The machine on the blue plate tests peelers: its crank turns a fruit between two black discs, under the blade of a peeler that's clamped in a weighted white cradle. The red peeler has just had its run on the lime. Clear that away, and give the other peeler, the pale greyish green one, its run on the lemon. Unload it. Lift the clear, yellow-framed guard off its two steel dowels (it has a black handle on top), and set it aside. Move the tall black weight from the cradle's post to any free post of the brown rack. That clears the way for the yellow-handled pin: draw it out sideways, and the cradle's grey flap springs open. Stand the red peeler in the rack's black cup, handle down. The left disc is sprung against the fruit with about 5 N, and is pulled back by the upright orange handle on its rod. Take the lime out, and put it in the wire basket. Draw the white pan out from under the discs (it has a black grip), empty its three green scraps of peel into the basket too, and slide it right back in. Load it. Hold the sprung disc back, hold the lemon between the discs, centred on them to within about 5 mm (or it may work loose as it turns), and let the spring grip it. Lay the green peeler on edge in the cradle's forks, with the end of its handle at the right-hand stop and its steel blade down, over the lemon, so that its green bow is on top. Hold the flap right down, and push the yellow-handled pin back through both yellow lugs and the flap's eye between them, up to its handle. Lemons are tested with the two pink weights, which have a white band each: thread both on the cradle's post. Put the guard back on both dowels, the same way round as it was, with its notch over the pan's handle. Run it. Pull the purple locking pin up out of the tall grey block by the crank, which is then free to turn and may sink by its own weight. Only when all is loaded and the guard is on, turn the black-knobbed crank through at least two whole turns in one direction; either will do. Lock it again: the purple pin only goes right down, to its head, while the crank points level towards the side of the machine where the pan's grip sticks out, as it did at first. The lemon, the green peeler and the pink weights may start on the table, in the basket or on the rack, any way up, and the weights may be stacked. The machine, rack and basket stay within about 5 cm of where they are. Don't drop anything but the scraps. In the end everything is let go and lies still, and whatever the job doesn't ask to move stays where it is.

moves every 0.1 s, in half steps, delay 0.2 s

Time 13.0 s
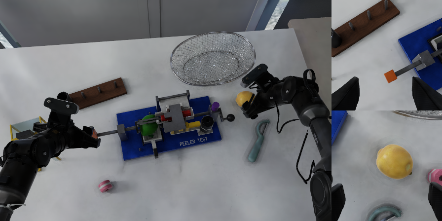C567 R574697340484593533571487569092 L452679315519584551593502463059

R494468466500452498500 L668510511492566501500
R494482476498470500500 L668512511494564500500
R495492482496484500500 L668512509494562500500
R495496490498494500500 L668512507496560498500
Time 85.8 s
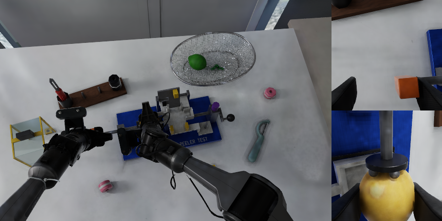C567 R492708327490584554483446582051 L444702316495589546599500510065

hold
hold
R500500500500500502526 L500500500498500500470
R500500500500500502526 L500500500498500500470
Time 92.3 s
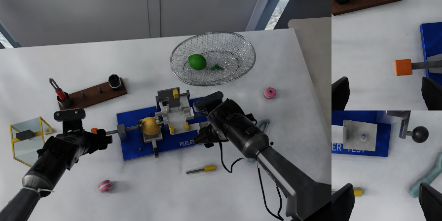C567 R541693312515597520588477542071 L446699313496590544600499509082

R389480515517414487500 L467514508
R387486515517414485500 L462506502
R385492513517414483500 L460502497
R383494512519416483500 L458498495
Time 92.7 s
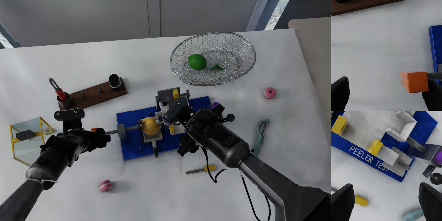C567 R525690313508594532559470575071 L442703315496589545600499509082

R379498512519416481500 L450496495
R379500512519416481500 L444494494500494502500
R391502511519426483500 L450492497500492502500
R405504510517436485500 L458490499502492502500
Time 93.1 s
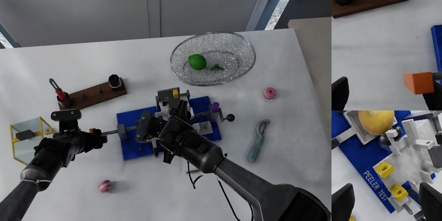C567 R507691315501592540517461590071 L440703315499589545600498507083

R428508505515452487500 L464490502502492502500
R448512503511464489500 L466490502502492502500
R466506502509476493500 L468490502502492502500
R478498503506486498500 L468490502502492502500
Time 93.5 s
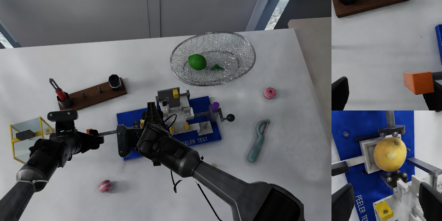C567 R495694316497590544487456589071 L439703314499589545600498506083

R486492505506492500500 L468490502502492502500
R488490503506494502500 L468490502502492502500
R488490503506494502500 L474492502502492502500
R488492503506494502500 L476492502502492502500
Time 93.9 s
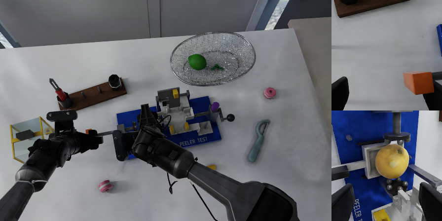C567 R494694316496590544483456588071 L438703314498589545600499507083

R490492501504496502500 L482492503502494500500
R494494502 L484492505502494500500
R496496500 L488492505
R498496500 L494492506
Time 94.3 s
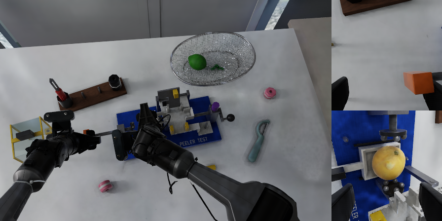C567 R493694316495589545482455587071 L436703314497590544600499509083

L495492508
L497492508
L497492508
L497494508
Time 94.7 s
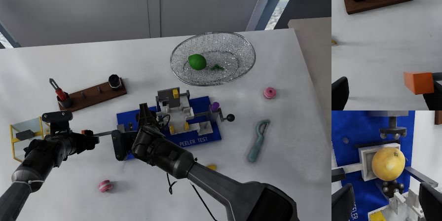C567 R493694316495589545482455587071 L435703313497590544600499510083

L499494508
L499494508
L499494508
L499494508
L499494508
L499494508
L499494508
R491516513502506494500 L499494508
R482530527505510488500 L499494508
R482550535505516482500 L499494508
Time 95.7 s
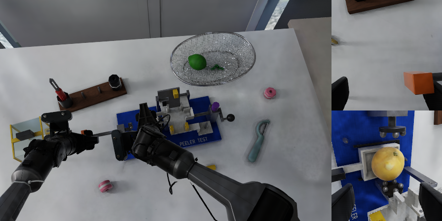C567 R492693317495589546482454587071 L435703313496590544599499510083

R490568533501518478500 L501494508
R504570528499516482500 L501494508
R513564523499512486500 L501494508
R519556519499508490500 L501494508
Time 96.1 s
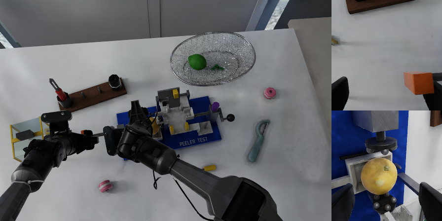C567 R487701322504587549483452586071 L435703313496590544599499511083

R521550519497506492500 L501494508
R521544521498506496500 L501494508
R517542523 L501494508
R513536523 L501494508
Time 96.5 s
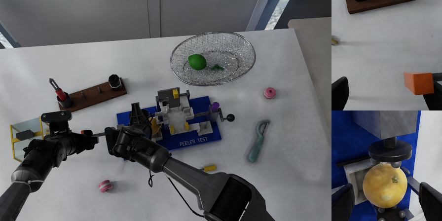C567 R489708324509587548483454587071 L435703313496590544599499511083

R515536519 L501494508
R515528513 L501494508
R511520509 L501494508
R512516505 L501494508
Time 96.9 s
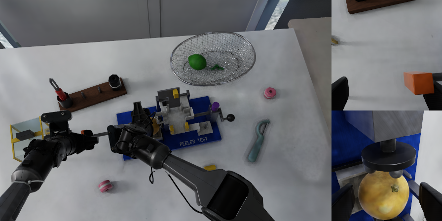C567 R490711327508587549484453587071 L435703313496590544599499511083

R512514505 L501494508
R512514505 L501494508
R512516503 L501494508
R510514503 L501494508
R508510501 L501494508
R506506500 L501494508
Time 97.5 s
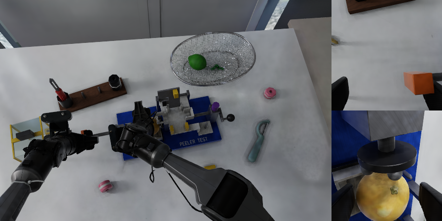C567 R490712327509587549484453587071 L435703313496590544599499511083

R504504498 L501494508
L501494508
L501494508
L501494508
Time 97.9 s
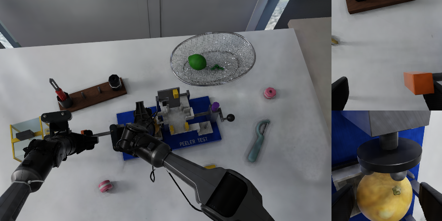C567 R491713327510587548485454587071 L435703313496590544599499511083

L501494508
L501494508
R498498500500500500495 L501494508
R498498500500500500495 L501494508
R498498500500500500490 L501494508
R498498500500500500490 L501494508
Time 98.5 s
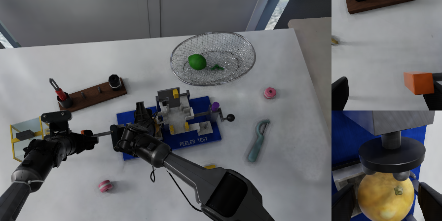C567 R491713327510587548485454587066 L435703313496590544599499511083

R498498500500500500490 L501494508
R498498500500500500490 L501494508
R498498500500500500490 L501494508
R498498500500500500490 L501494508
